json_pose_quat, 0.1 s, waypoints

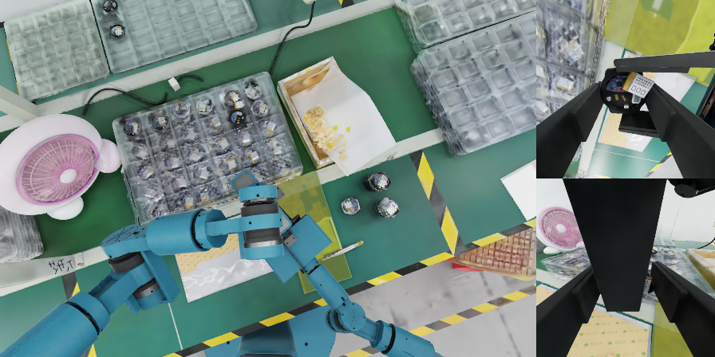R 391 11 110, 76 64 -14, 64 -77 0, 46. L 395 19 110, 0 0 -100, -77 -64 0, 44. Camera 338 5 873, 17 0 -99, 2 -100 0
{"right": {"position": [0.391, 0.011, 0.110], "rotation": [0.224, -0.709, -0.258, -0.617], "gripper": 0.046}, "left": {"position": [0.395, 0.019, 0.110], "rotation": [0.000, 0.906, -0.424, 0.002], "gripper": 0.044}}

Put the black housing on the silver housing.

{"right": {"rotation": [0.227, -0.708, -0.257, -0.617], "gripper": 0.039}, "left": {"rotation": [-0.002, 0.906, -0.423, 0.002], "gripper": 0.033}}
